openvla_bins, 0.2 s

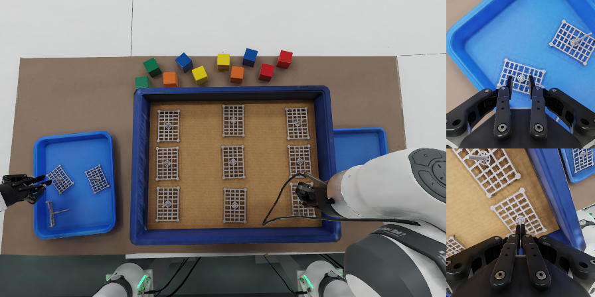R 220 140 566, -8 30 95, 87 48 -7, 4. L -642 116 779, 22 -22 95, 83 55 -7, 30. Camera 868, 0 -12 -99

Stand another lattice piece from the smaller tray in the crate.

128 128 128 128 128 128 1 129 127 136 128 128 127 86
